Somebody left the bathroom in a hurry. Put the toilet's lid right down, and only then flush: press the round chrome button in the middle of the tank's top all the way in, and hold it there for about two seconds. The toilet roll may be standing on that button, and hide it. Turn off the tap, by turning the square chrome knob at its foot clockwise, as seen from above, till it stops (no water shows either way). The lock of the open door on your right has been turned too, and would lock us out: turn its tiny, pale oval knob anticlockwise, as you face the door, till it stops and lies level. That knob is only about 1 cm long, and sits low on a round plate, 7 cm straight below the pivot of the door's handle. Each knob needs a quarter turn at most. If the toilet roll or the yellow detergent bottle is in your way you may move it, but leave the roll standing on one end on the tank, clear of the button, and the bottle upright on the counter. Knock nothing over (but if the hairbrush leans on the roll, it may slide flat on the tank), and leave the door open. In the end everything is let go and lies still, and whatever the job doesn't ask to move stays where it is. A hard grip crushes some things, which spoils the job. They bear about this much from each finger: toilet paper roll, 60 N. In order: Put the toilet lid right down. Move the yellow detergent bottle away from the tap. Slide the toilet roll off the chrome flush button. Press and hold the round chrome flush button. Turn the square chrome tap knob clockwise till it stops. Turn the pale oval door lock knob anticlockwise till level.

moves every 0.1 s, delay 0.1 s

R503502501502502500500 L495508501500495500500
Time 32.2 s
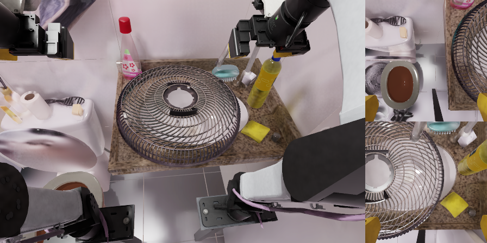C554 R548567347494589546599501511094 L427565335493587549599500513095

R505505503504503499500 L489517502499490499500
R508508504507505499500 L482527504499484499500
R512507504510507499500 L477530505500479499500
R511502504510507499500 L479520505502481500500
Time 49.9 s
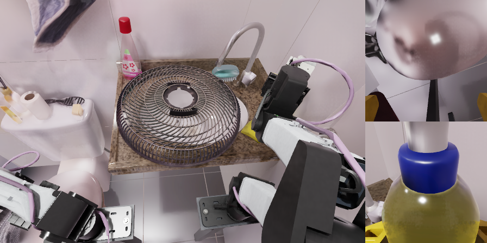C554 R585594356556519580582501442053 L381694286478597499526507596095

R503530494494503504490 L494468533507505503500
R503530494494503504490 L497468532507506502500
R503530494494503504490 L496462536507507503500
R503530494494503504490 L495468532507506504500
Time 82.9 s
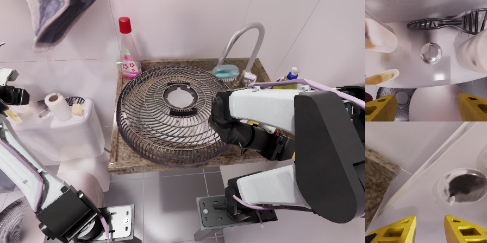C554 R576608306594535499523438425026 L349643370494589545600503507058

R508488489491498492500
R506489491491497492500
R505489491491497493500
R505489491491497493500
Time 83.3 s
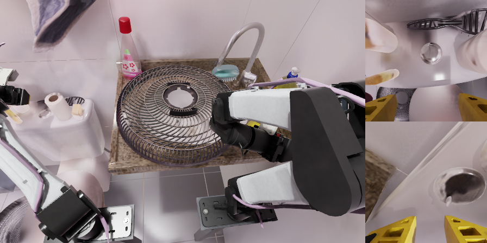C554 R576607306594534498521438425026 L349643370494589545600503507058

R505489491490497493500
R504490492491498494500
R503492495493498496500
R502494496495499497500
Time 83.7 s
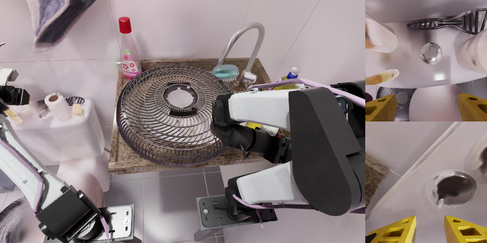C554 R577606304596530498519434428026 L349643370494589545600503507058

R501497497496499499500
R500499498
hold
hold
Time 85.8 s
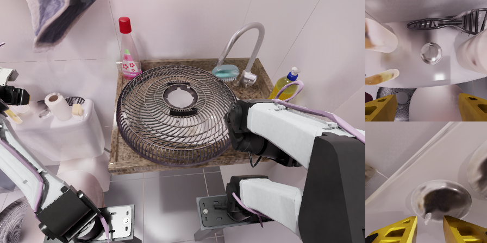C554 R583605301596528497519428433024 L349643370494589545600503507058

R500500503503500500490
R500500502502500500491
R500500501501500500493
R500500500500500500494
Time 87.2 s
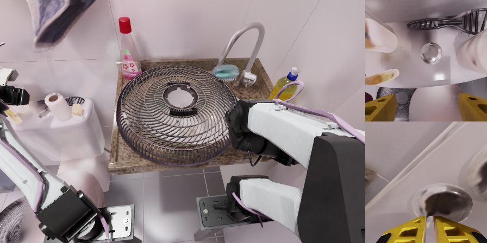C554 R584605302596527497518430431007 L349643370494589545600503507058

R499500500466490501500
R500501500459489502500
R500500500454487502500
R499500500453487502500
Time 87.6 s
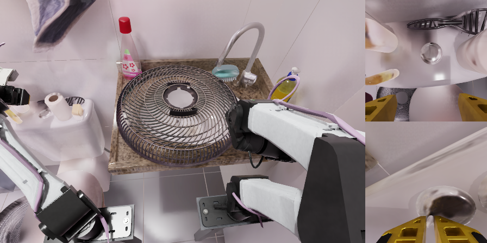C554 R584604303596528497524413456007 L349643370494589545600503507058

R499500500453487502500
R499500499452487502500
R500500499451487501500
R500500499450486501500
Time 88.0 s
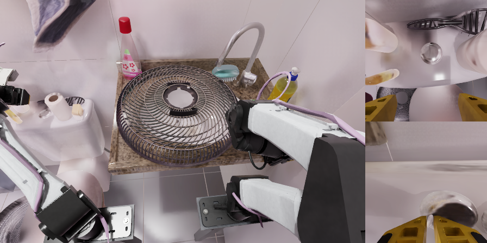C554 R584604304596528497528404492006 L349643370494589545600503507058

R500500499450486501500
R500499499455488501500
R499499499460489501500
R500499498467491501500
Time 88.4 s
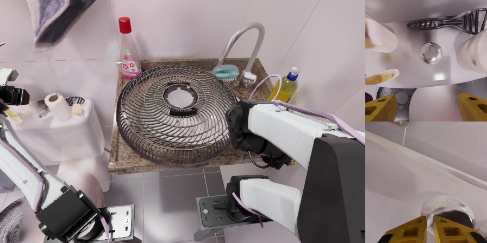C554 R584604305596529497527412539006 L349643370494589545600503507058

R500499498472493501500
R500499498480495500505
R499499498487497500500
R500500500500500500505
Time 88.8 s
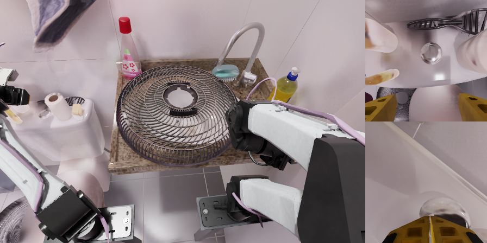C554 R584604306596529497525423559000 L349643370494589545600503507058

R500500500500500500500
hold
hold
R500499498
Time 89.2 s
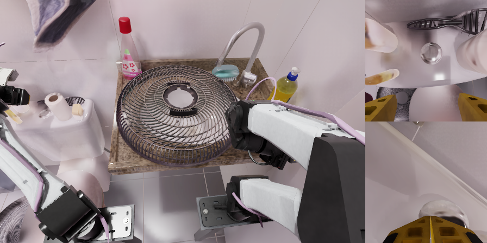C554 R584605306596529498525422558000 L349643370494589545600503507058

R500499497
R500499497
R497499497497500500514
R493498497497500500507
R490498498498500500510
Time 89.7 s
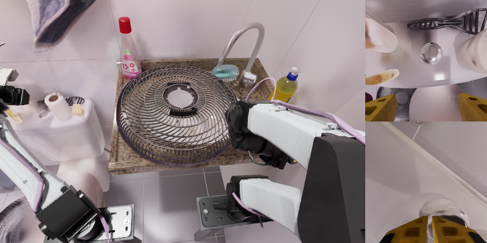C554 R584604306596528498524423559006 L349643370494589545600503507058

R489497498
R488496498502502502522
R486496497501502503517
R486494500496498506522
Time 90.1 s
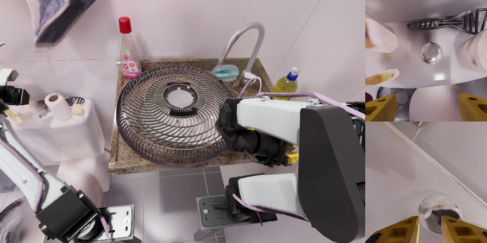C554 R580604307596527501520424562025 L349643370494589545600503507058

R487491502492495507513
R489490504488492509520
R489490506484489509513
R490492505483489508514
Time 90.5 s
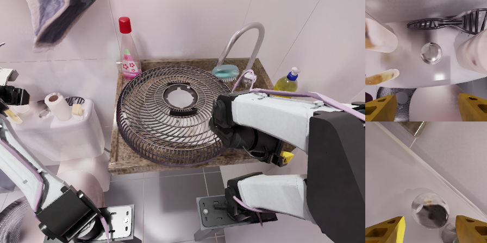C554 R576601310595532508519426565051 L349643370494589545600503507058

R490494505482490507508
R492497503484492506508
R493498502487494505500
R495500500490496505500
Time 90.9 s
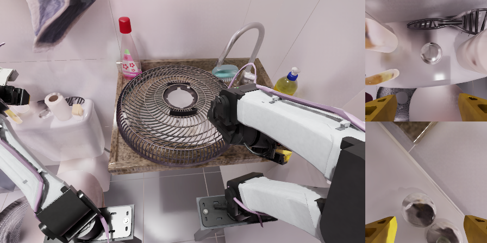C554 R574599312592537514515435575064 L349643370494589545600503507058

R496500500493498504500
R497501500495500503500
R497501500497500503500
R497501500498501503500
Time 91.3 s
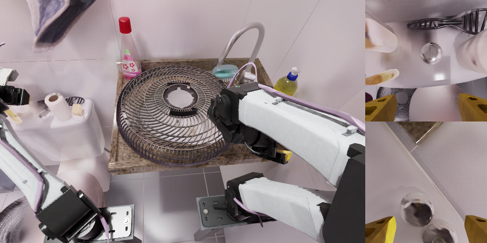C554 R574598312591539514513439578064 L349643370494589545600503507058

R497501500498501503500
R498501499498501503500
hold
hold
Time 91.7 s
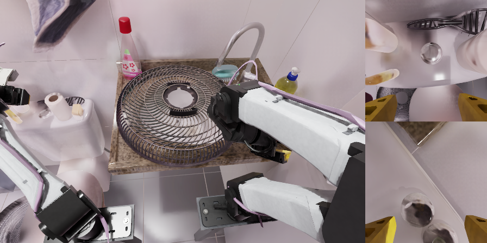C554 R573599312590541513515441579064 L349643370494589545600503507058

hold
hold
hold
hold
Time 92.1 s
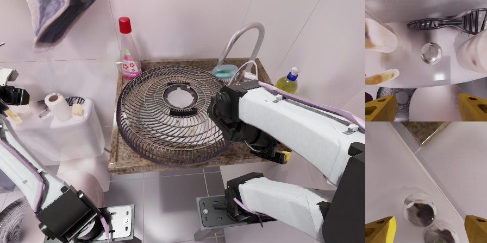C554 R573599312590542513516442580064 L349643370494589545600503507058

hold
hold
hold
hold
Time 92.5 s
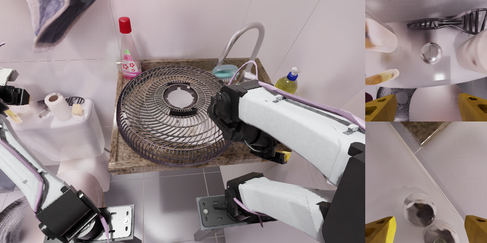C554 R573599312590542513516442580064 L349643370494589545600503507058

hold
hold
hold
hold
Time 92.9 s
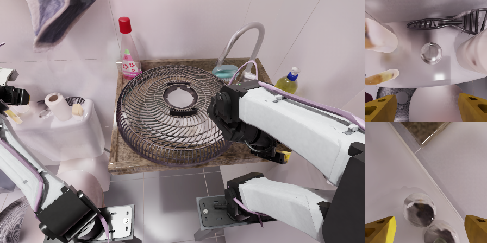C554 R573599312590542513516442580064 L349643370494589545600503507058

hold
hold
hold
hold
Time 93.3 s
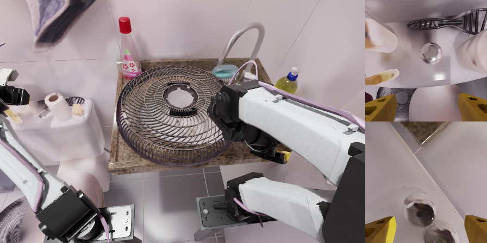C554 R573599312590542513516442580064 L349643370494589545600503507058

done
